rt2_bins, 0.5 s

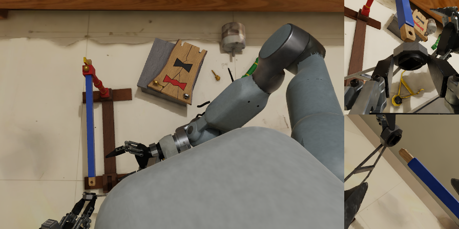R 198 163 283, 7 100 -2, 67 -3 74, 101. L 144 252 301, 63 -66 -41, -36 -72 59, 40. Camera 93 13 1203, 20 -9 -98, -41 -91 0

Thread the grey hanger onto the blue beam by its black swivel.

0 128 128 128 128 128 128 0 130 122 125 106 136 150 255
